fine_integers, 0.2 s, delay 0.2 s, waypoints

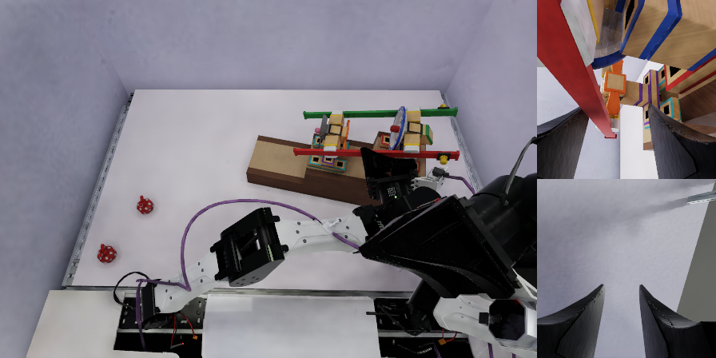R -12 -77 523, -56 82 11, -17 -25 95, 34. L 308 -186 216, 100 1 -4, -4 -30 -95, 58. Camera -110 32 836, 51 2 -86, 1 -100 -2
-1165,-7668,52290,8278,-17639,-21580,3353,30784,-18579,21557,-14697,10684,-14012,5804

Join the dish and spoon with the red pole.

-1192,-7688,52350,8324,-17668,-21609,3426,30794,-18489,20887,-14299,11211,-13476,7885
